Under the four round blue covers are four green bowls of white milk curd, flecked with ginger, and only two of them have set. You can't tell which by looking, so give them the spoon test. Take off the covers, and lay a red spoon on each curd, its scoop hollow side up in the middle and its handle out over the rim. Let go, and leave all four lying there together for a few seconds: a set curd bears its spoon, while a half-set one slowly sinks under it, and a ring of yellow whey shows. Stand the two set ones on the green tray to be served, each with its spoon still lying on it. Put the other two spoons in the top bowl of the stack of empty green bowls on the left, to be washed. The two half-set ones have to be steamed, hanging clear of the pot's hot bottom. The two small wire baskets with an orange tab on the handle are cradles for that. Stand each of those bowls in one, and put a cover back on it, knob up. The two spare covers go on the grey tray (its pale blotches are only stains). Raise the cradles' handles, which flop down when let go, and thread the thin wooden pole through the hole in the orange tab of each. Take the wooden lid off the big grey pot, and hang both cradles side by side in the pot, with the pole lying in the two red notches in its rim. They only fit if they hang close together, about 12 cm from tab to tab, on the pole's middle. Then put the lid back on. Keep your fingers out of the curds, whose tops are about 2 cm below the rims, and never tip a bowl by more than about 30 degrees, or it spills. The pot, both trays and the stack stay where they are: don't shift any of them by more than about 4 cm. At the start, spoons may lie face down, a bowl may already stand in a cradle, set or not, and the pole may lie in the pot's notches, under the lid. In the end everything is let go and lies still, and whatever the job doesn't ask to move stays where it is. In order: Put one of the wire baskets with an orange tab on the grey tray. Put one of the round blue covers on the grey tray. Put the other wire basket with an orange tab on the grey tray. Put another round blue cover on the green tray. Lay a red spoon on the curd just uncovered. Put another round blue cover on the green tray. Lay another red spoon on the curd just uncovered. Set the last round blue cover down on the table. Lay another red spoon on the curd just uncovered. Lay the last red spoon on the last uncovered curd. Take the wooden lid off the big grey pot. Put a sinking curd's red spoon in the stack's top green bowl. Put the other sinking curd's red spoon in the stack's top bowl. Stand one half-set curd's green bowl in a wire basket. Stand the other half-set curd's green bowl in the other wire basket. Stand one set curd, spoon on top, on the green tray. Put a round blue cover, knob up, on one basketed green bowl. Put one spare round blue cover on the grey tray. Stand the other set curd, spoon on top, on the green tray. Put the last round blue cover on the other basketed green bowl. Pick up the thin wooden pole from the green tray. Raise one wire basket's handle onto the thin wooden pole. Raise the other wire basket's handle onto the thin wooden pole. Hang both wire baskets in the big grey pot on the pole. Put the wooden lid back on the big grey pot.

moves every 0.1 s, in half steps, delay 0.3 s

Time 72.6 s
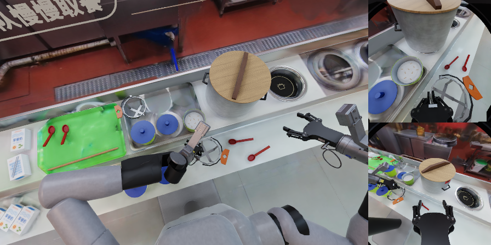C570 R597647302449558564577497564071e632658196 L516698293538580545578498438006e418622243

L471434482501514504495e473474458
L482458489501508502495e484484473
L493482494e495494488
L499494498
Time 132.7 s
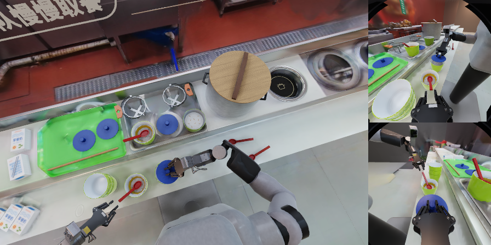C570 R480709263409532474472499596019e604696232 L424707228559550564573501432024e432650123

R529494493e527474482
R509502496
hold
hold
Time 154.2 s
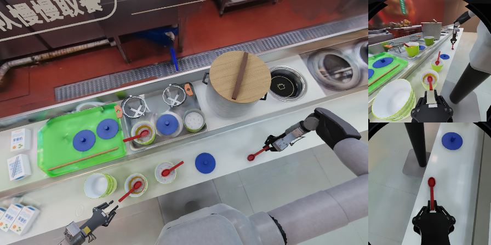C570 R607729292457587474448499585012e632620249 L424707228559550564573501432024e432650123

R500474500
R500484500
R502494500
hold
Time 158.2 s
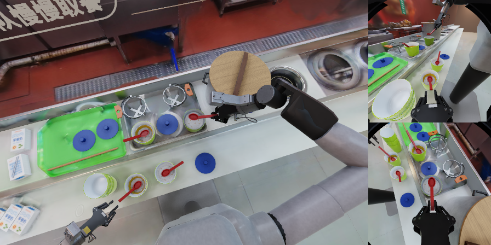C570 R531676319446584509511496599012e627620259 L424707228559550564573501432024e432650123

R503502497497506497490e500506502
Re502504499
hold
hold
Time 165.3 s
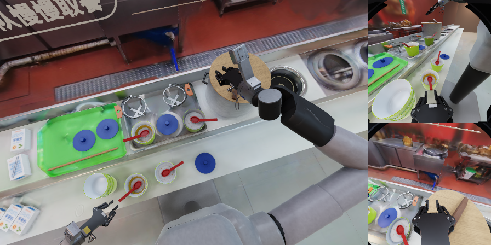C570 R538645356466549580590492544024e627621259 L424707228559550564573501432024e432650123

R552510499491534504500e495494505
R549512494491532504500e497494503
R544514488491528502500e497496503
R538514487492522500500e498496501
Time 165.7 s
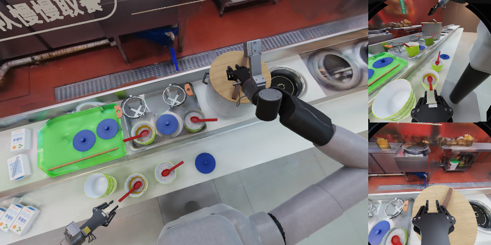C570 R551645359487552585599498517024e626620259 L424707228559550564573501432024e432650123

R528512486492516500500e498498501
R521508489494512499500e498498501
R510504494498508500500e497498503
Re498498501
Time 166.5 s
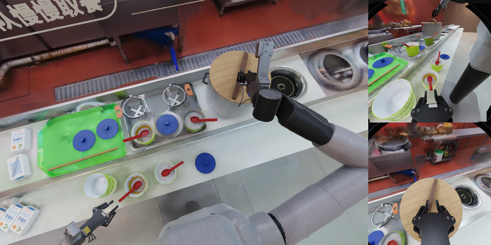C570 R563649356506559581600500492024e626620260 L424707228559550564573501432024e432650123

hold
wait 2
R500508508500500500522
R500518516500502500522
R503524521498504500515
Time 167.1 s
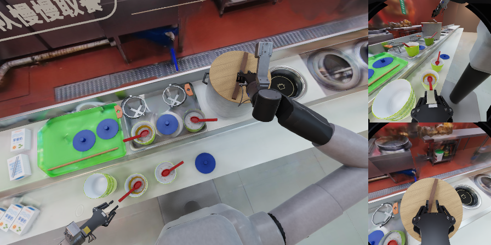C570 R562649356506559581600500492024e626619260 L424707228559550564573501432024e432650123

R502518515
R503514513
R502516515
R504518517
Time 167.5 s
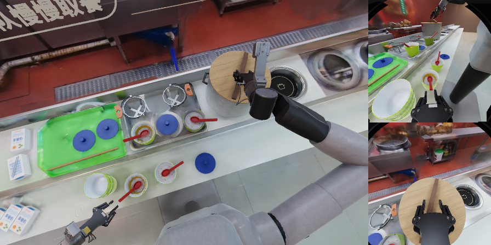C570 R562652358507559580600500491045e625619261 L424707228559550564573501432024e432650123

R502514515
R503512513
R503512513
R505514512
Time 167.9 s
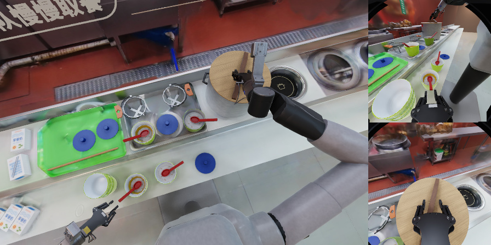C570 R562655361507559580600500491046e624619262 L424707228559550564573501432024e432650123

R504510509
R503504505500500500460
R501500502500500500460
R501500502500502500467
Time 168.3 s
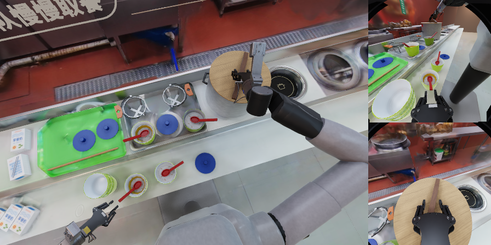C570 R562657363507559580600500491046e623619263 L424707228559550564573501432024e432650123

R501500502500502500483
R503498503502500500483
R503498503502500500483
R504486501
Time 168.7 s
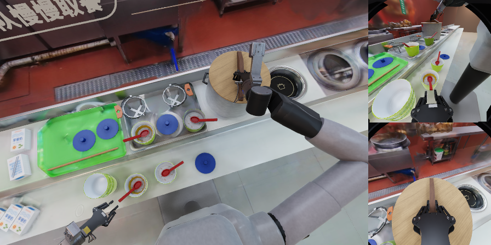C570 R562658363507559580600500491018e623619263 L424707228559550564573501432024e432650123

R502474500
R501472502
R501468504
R501468502
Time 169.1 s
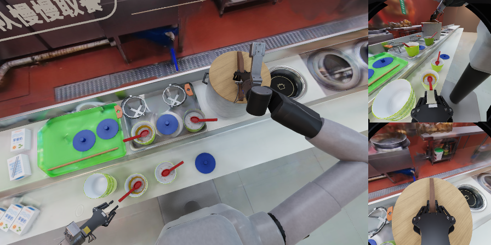C570 R562657363507560580600500491018e623619263 L424707228559550564573501432024e432650123

R501472504
R501482504
R501492504
R501492504
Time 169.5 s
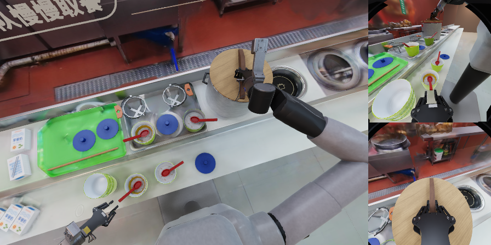C570 R562653363507560580600500491018e623618263 L424707228559550564573501432024e432650123

R501492502
R501492502
R501494502
R501494502
R501492502
R501492502
R501494502
R501494502
R501492502
R529488516502506500490e503504497
R601476542504522501490e514516487
R698468565506542501490e527532474
R771476560503556503490e534542463
R798496530500560502490e535546459
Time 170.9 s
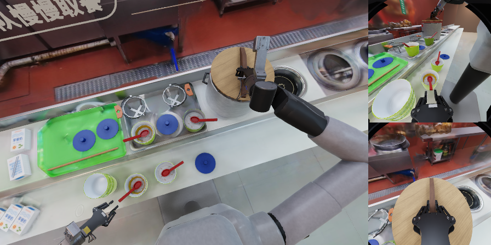C570 R566652365510559580599499488018e624618262 L424707228559550564573501432024e432650123

R771512498498554501490e528540462
R681516484497536503490e519528474
R579506489500516502490e507512487
R519496499
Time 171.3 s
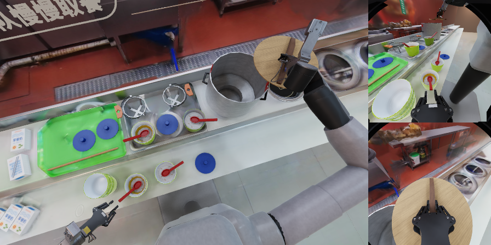C570 R617649373538558572589499454018e629625257 L424707228559550564573501432024e432650123

R504496501
R502496500
R502496500
R502496500
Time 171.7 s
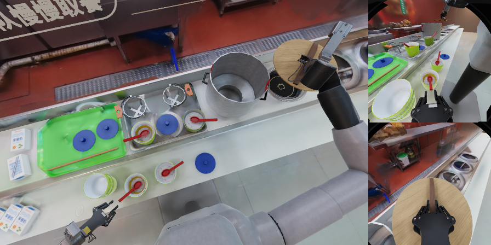C570 R633651372545559567583499445018e631628254 L424707228559550564573501432024e432650123

R502496500
R502496500
R502496500
R502496500
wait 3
R502524507498500501490e499500504
R510584525497502505490e493502513
R523654541494506507490e488504524
R542700537493506502490e481508532
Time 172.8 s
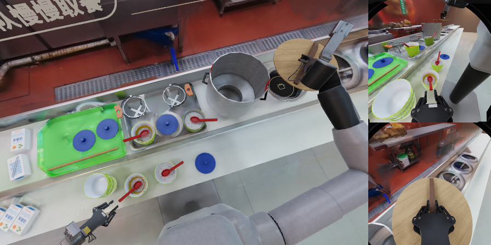C570 R633650372545559567583500445018e631628255 L424707228559550564573501432024e432650123

R558700525495504495490e481514534
R564668510497502489490e482518529
R545610501499500489490e486514521
R520552495498500493490e493508511
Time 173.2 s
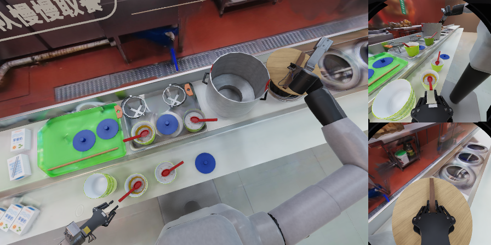C570 R638678380543561567582504443018e629629258 L424707228559550564573501432024e432650123

R505514497
hold
hold
hold
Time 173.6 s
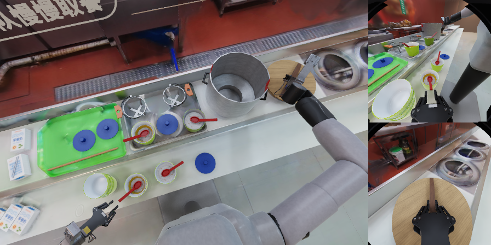C570 R645697381547559566582500442018e627631262 L424707228559550564573501432024e432650123

R498512501
R498524501
R500526500
R502524499
R500522498
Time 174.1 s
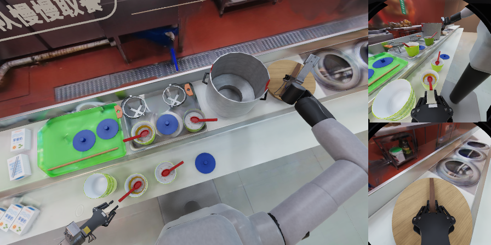C570 R645698381547558566582500442018e626631262 L424707228559550564573501432024e432650123

R500522498
R500520498e491490510
R500512498500500500523e494488509
R502500500500500500523
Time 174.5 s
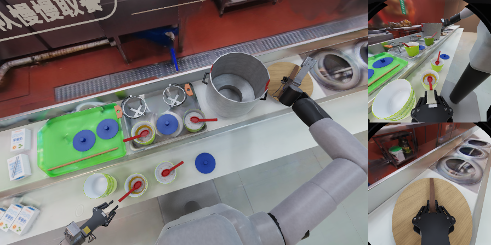C570 R645702381547559566582500443018e625632263 L424707228559550564573501432024e432650123

R500498502500500500519
R500504498498500500505
R499504498
R501504496
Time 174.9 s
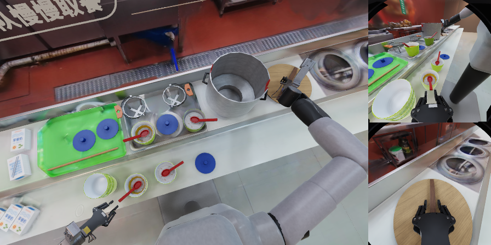C570 R645703381547558566582500442037e624631265 L424707228559550564573501432024e432650123

R501506496
R496498491
R492488483
R489484479
R490488483
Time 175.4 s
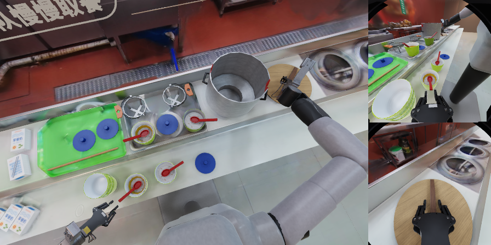C570 R645703381547558566582500443040e625630264 L424707228559550564573501432024e432650123

R489486485
R488484483
R486482480
R489490485
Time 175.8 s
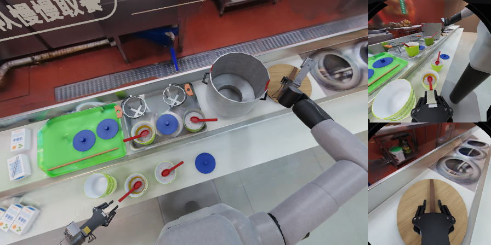C570 R643699379547558566582499442040e627630261 L424707228559550564573501432024e432650123

R496498493
R499504496
R499506496
R499506496
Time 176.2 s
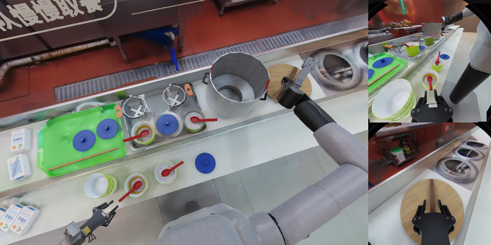C570 R641696376547558566582500442040e629631258 L424707228559550564573501432024e432650123

R499506496
R499506496
R501506496
R501504496
R500504498
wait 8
L507506506
L514514512
L520516518500498500500
L517512515
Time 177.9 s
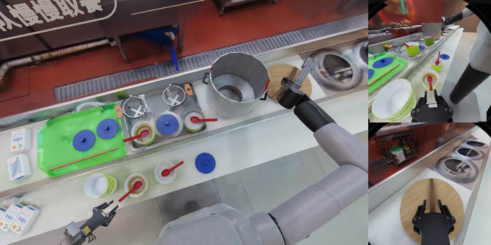C570 R641696376547559566582499442040e629631258 L424708229559550564573501432024e432650123

L517512515
L515516516
L518516517
L512510511
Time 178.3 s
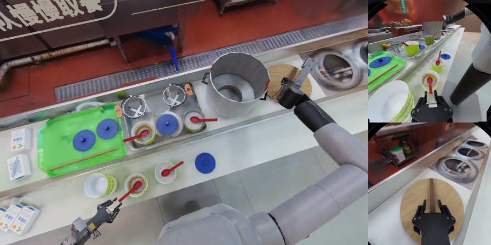C570 R641697376547559566582499442040e629631258 L427711231558550564574501433024e432651124

L512510511
L511514513
L510510511500500498477
L505502505500500498477
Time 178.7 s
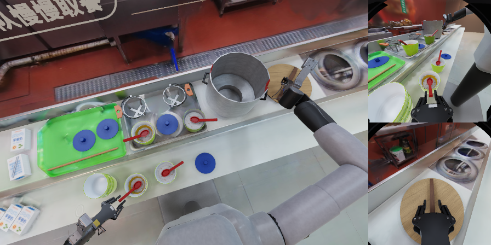C570 R641697376547559566582499442040e629631258 L430713234558550564574500433024e431652125

L500500502500500500487
L498500501500500500490
L498500501500500500490
L498500501500500500490
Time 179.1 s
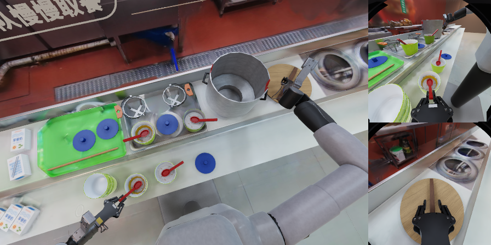C570 R641697376547559566582499442040e629631258 L432715235558550564574500433012e430653125

L500488500
L500476500
L500476500
L500476500
L500472500
L500470500e516502494
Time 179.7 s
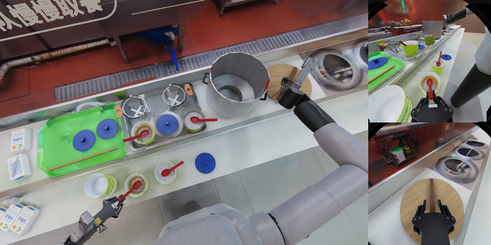C570 R641697376547559566582499442040e629631258 L431712235558550564574500433012e430652125

L500470498e516504494
L500476502
L501476502
L502474500
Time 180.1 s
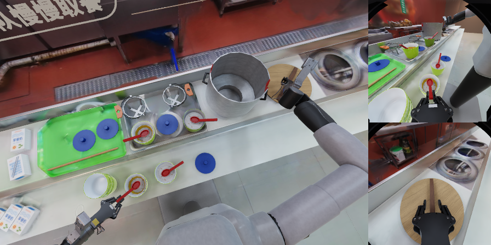C570 R641697376547559566582499442040e629631258 L431707235558550564574499433012e431652124

L500480498
L500492498
hold
hold
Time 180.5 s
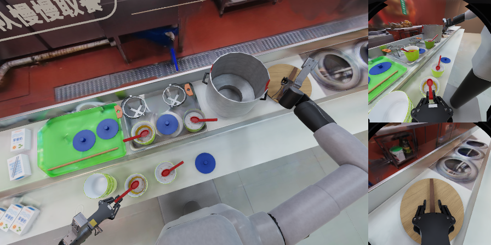C570 R641697376547559566582499442040e629631258 L431703235558550564574500433012e433652124

hold
L478482507504490499490e510496494
L427442519516468500490e524484486
L382412520525452500490e536474480
L394424504520460503490e531476483
L445466496510480502490e517488492
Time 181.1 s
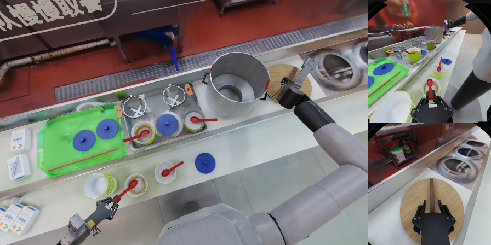C570 R641697376547559566582499442040e629631258 L428698237555547569578502437012e434651123

L486494497
hold
hold
hold
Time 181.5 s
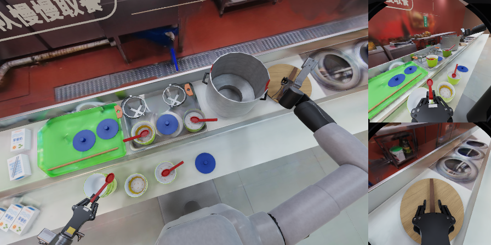C570 R641697376547559566582499442040e629631258 L413687238538538584589508455012e439647120

hold
L475500485499486496490e517488492
L430500451497460487490e549464479
L417502436496454484490e557456477
L453506457496474493490e534474488
L489502487498494500490
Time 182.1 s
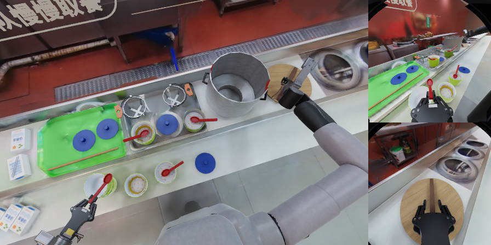C570 R641697376547559566582499442040e629631258 L409686236533537587593506463012e441646119

hold
hold
hold
L501506502493500502490
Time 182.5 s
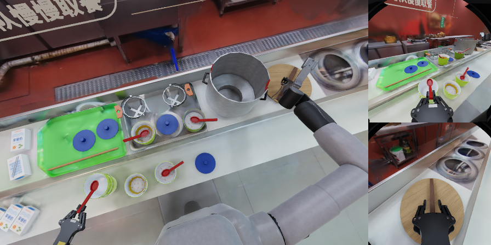C570 R641697376547559566582499442040e629631258 L401687229520537591598500478012e447641117

L501512504487500503490
L501520511481502503490e493522504
L502524515476502504490e490532506
L503508519486500505490
L504512516486502507490
L503522513482502506490e483524508
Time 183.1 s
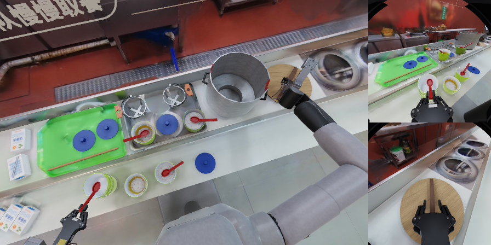C570 R641697376547559566582499442040e629631258 L401691229519549585598499478012e446642117

L505518512485502502490e489538510
L505510514496500501490
L502516509498500501490
L501512504e504538507
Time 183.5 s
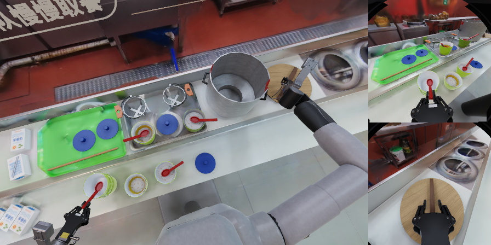C570 R641697376547559566582499442040e629631258 L401695231517560578598500478012e443645118

L501502502500502500514e506538508
L500494506502500499513
L500498502500500500511
hold
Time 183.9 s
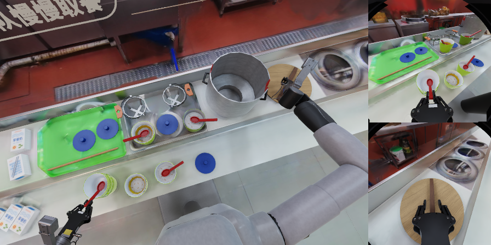C570 R641697376547559566582499442040e629631258 L402698232517562577597500478012e443650119

hold
hold
hold
L497490495
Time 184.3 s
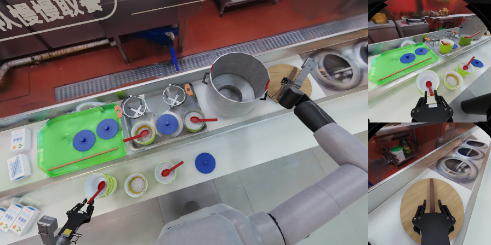C570 R641697376547559566582499442040e629631258 L402697233517562577598500478024e443653120

L497482487
L495478480e519516499
L494484482e518520501
L493480486
L494478482
L493478480
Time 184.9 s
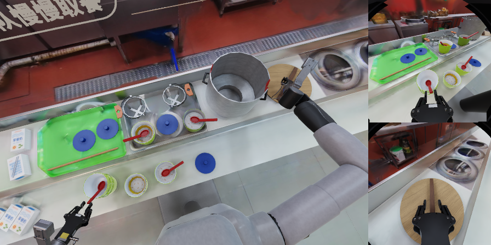C570 R641697376547559566582499442040e629631258 L401694230518562577597500477024e445653119

L493486486
L496496493
L499502496
L501502496
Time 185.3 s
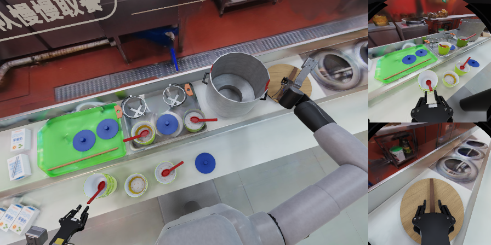C570 R641697376547559566582499442040e629631258 L400690227518561577597501477024e447654119

hold
hold
hold
L501500504e496500501
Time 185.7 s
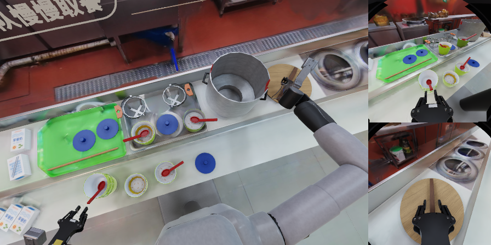C570 R641697376547559566582499442040e629631258 L400690227517561577597501477024e447654119

L503498519502506499500e480500505
L509492539507514498500e456498512
L510488558509520496500e435498521
L516486574509524496500e416496530
L524482586512528495500e405492542
L530482594512530495500e396486554
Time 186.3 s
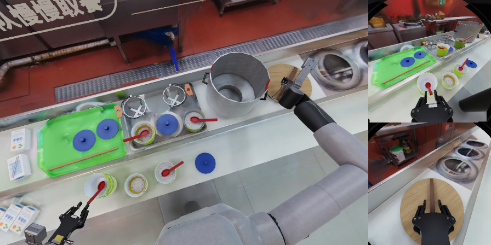C570 R641697376547559566582499442040e629631258 L402689232523559577596500471024e441653121

L535482600509532496500e392480568
L544482602507534496500e391474580
L549482601505534497500e396468591
L552484598502532499500e407462600
